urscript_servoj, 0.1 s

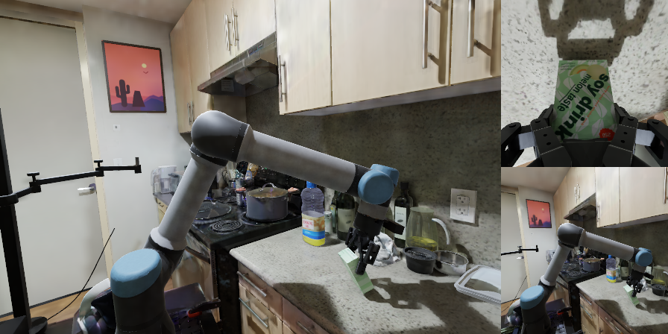R joints -206 -60 81 -92 -92 -3, 586 -150 88, -30 12 -95, -39 -92 0, 62. Camera 21 -655 476, 42 90 -11, 90 -43 -6
servoj([-3.6038, -1.0475, 1.4193, -1.6091, -1.5991, -0.0564])
rq_move(68)

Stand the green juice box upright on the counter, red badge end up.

servoj([-3.5977, -0.9553, 1.2708, -1.4237, -1.6052, -0.0472])
rq_move(69)
